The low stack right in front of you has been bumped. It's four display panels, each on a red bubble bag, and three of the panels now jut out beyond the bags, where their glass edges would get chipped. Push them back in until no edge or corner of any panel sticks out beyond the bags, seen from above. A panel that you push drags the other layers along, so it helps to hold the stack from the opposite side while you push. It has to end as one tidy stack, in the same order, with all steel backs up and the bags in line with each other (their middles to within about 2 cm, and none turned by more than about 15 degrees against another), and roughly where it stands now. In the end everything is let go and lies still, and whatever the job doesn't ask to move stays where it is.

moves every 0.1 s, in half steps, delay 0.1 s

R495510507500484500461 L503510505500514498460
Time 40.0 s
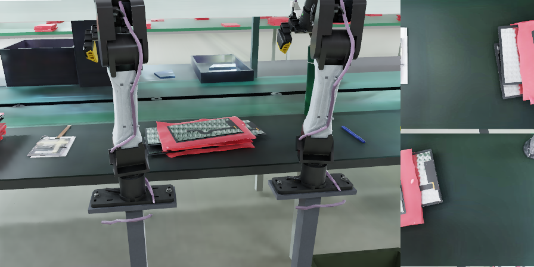C523 R576557533495588547599499512095 L439559519495590544600501509094

R488518516500470498461 L509522509502526498460
R478534529498456500479 L516538516503538496462
R470546540498448500500 L519546523507544497483
R465554547500444500500 L521544525511548495491
R465554547502442500500 L522542529513550496500
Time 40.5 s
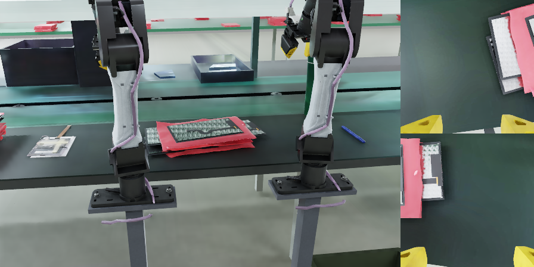C523 R573563537487590541595498532056 L442568520505591540600498490038

R463552545504442503500 L522538529515552496500
R463552545504440503500 L522540529517552496500
R464556541504440503500 L520546529515552496500
R464558539504440503500 L518550527513552496500
R463560535504440503500 L518550527511552494500
